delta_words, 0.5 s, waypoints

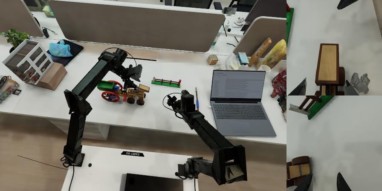R 182 790 442, -30 65 70, 65 67 -35, 29. L -15 702 507, 70 71 -11, -16 0 -99, 45. Camera 888, 2 85 52, 100 -2 0

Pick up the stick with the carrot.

R right 62 down 18 near 6 tipnear 14 cw 32 tipleft 22 open 1 L right 0 tipaway 0 open 1
